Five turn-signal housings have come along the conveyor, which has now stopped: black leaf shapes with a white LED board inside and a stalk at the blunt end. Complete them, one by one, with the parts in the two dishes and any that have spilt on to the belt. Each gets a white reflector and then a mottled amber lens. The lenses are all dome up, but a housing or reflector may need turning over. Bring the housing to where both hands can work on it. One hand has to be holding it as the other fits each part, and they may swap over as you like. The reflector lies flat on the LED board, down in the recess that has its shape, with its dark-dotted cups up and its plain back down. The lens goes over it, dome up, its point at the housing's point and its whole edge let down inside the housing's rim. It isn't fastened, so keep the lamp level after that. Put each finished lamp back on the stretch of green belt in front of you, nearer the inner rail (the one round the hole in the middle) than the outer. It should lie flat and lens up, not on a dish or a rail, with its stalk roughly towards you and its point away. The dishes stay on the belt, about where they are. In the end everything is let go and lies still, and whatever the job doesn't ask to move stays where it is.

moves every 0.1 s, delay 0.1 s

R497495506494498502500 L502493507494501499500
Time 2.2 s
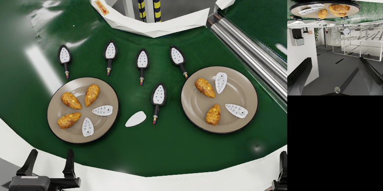C563 R583683302504515599400503504086 L430680310497512599400498497086

R493491512487497504500 L504487513488502498500
R487478529480496508500 L508473531482503497500
R482465544477495510500 L511463546479505496500
R477465560477498510460 L515464562479504496460
R475470569479501509460 L517469569481503496460
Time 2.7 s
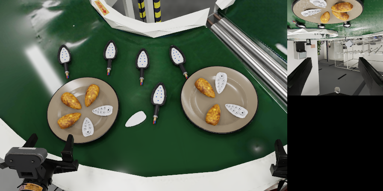C563 R579679311497541591400495499079 L432673320501534594400499501079

R474481573483505506474 L517481573483502497460
R475487575486506502493 L517489574485501498478
R475495573490508501500 L518500574486500498491
R474498571493508499500 L519502572488500498500
R473504568496509498500 L519509569490499499500
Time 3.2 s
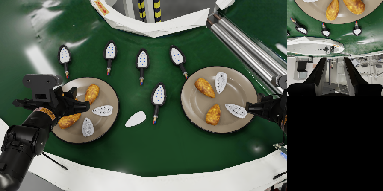C563 R566679345497566575401487508047 L441672355503560580400501503031

R473506565498510497500 L520512567491499499500
R474510560500510496500 L521518562492498499500
R475510557502510496500 L521520559493498500500
R482506544504509495500 L521523553494498500500
R490499534505508495500 L520524549495498501500
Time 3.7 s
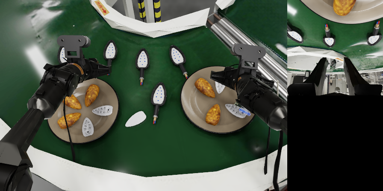C563 R553694368504572569402489517047 L449687381502572570400501502031

R501485520506506495500 L516517536496498501500
R509472511507505496500 L512508525498498501500
R515464506507505496500 L506489511
R516461505507504496500 L502474503503499500500
R516461505507504495500 L500465499504499499500
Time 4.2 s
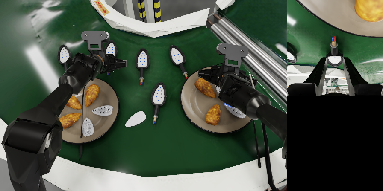C563 R547702373506573568402490519047 L455706394499579562400499501031

R515463504507504495500 L500462498505499499500
R514467503506504496500 L500463497505499499500
R510476501505502497500 L500465496504499500500
R506486500503501499500 L500466497505499499500
R503495500 L501471498505499499500
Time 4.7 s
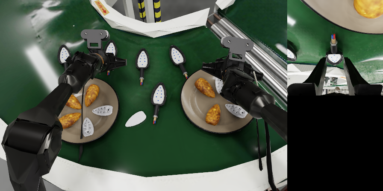C563 R551693374511569572403493522047 L455704394499578562400498500031

L501481500504500499500
R501503499 L500492500
R501502499
R501502499
R501503499
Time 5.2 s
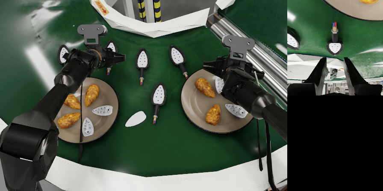C563 R551692375511568573403493522047 L455697394499576565400500499031

R501503499
R500502499
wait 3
R495508501499499500500 L500512500
R490515502498498499500 L500523500
R488522503497498499500 L500532501
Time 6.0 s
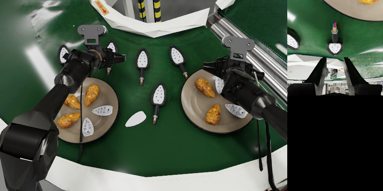C563 R551693374512569572403493522047 L455699393500576565400499500031

R486527503497497498500 L500537502
R487526503497498499500 L501540502
R489526503497498499500 L501540501
R492526503496498498500 L501528501
R493526502496499498500 L501517501
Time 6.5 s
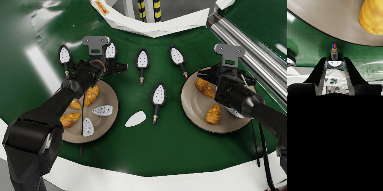C563 R548705374512573568402497520047 L455712394499575566400499500031

R494516502 L501508500
R495506503 L501506500
R496500503 L500506499
R497500502 L500506499
R497501502 L500506499
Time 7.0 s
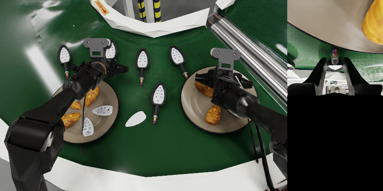C563 R548709374513574566402499520047 L455712394499575566400499500031

R497501502 L500505499
R498501502 L500503499
R499501501
hold
hold
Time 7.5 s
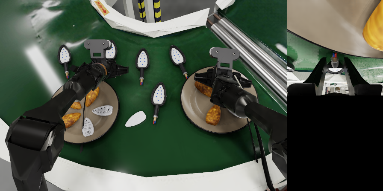C563 R547709375512574567402499519047 L455713394499576565400500500031

hold
R500503499499500500490
R501506499499500499490
R501505499499500499494
R501504498
R502504499
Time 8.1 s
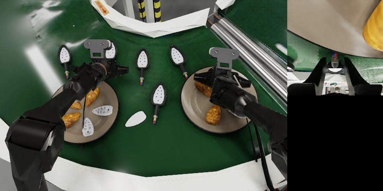C563 R546709375512574567402499519037 L455713394499576565400500500031

R502504499
R502504499499500499487 L500500500500500500469
R502504499499500499487 L500500500500500500469
R502503498499500499492 L500500500500500500484
R502503498499500499493 L500500500500500500487
R502503499499500499493 L500500500500500500487
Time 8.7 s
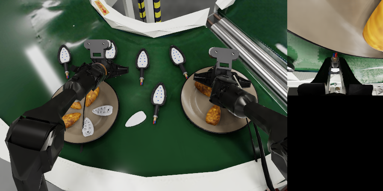C563 R546709375512574567402499519032 L455713394499576565400500500014

R502503499 L500500500500500500487
R502492498499498498490 L501488499
R502481497498497497490 L503477498
R501475493494490492490 L519467486499509501490
R500468491492485489490 L535458477499518501490
R498464490490479488490 L550460471499528501490
R496463490489475488490 L556470465498533501490
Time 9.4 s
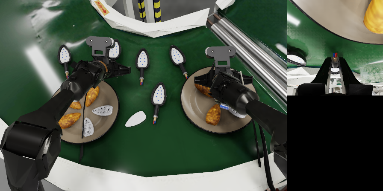C563 R547706372513579560401511507032 L461706389506577563401499511014

R494466490488471491490 L557481464497536501490
R492468489487469493490 L557486464497538501490
R489470489488466497490 L556488466498542500490
R487470490490463500490 L557489467499546499490
R484470490493460503490 L559488469501551497490
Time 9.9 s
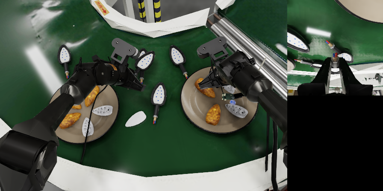C563 R546697367500592540412518457032 L483700371537581546424498565014

R482470490494458506490 L562490470501555495490
R478471490498455509490 L567496469500556494490
R474471490500453513490 L571499466499556493490
R466474489503451516490 L566500470498543493490
R458476488505450519490 L559499473497531493490
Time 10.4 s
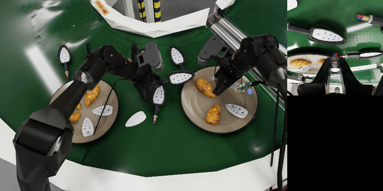C563 R542691363475594523448507415032 L502700363558580516479495598014

R452482490506458518490 L540495479496517493490
R448486492505467517490 L525491483495509493490
R460487495503482514490 L515488485494505493490
R471485496502492511490 L512487487494504493490
R479484497501498510490 L512487487494504493490
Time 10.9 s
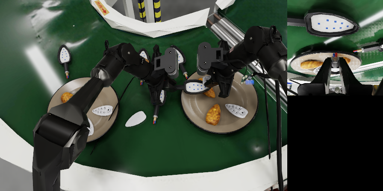C563 R531691362455589509495507400032 L511703361560580507497494600014

R481482497501500509490 L512487486494503493490
R482482498500500509490 L510489488495502494490
R482483498500501509490 L507491492497501495490
R485485498500501508490 L505494495498501497490
R489489497500500506490 L502496497
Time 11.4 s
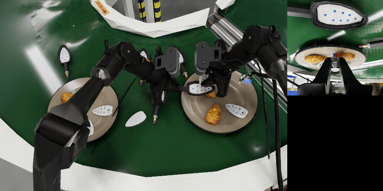C563 R529689362452587509495507400032 L513701358564577502499499600014

R493491498500500504490 L501497498
R496494499 L500498500
R498497500 L500498501
L500498501
hold
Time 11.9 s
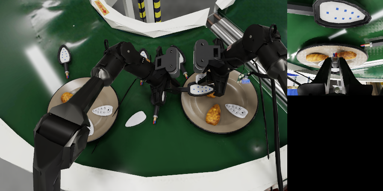C563 R527687362449585509494507400032 L513700357564576501499500600014

hold
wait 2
R500509500499499501490 L500510500
R500517501497498501490 L500521499501501499490
R499524501496497501490 L500520499
R498530501495498500490 L500515500
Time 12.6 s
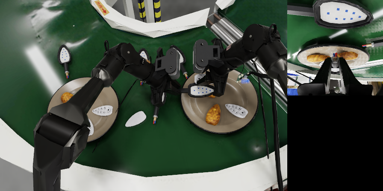C563 R526688362447585508496506400032 L514702356565576500501500600014

R500523501496499500490 L499510502
R502515501 L499508502
R503509501 L499508501
R503508501 L498508501
R503508501 L498508500
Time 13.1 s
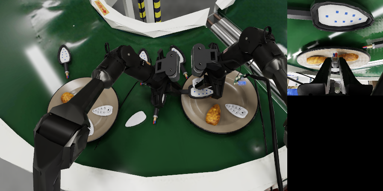C563 R525692362447585504498504400032 L514703356566575500501498600014

R503508501 L499507500
R503507501 L499505500
R503505501 L499502501
R501503500
hold
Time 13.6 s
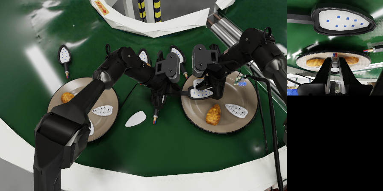C563 R526694362447585504497503400032 L514705356565576500501499600014

hold
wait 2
R497503495
R494507491499500499490
R492510489498500498490
R491509490498500499490
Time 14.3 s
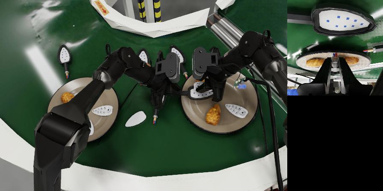C563 R525698360448585502497500400032 L514705356565576500501499600014

R493504493
R497501496
R498498498
R498497499
R499496499
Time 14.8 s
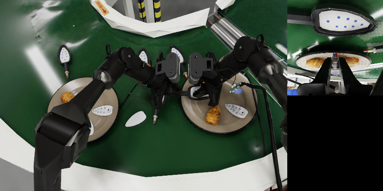C563 R524700359448585501497499400032 L514705356565576500501499600014

R498496498
R498496498
R499497499
hold
hold
hold
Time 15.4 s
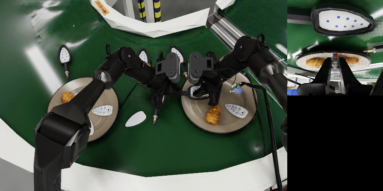C563 R523699359448585502497500400032 L514705356565576500501499600014

R500501500
R500503500
R500503500499499499490
R501504499
R501504500
R501504501
R501504501500500499515
R501504501500500499515
R501504501500500499510
R501503500
R501503500
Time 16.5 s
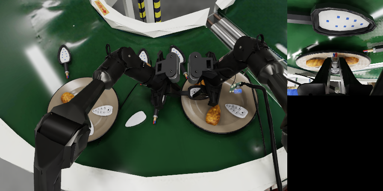C563 R524699358448586501497500400045 L514705356565576500501499600014

R500502500
hold
hold
R507491500499501500500 L484496499498496501490
R514482500499502500500 L468492499496492501490
R527482509501517508500 L444491499493487502490
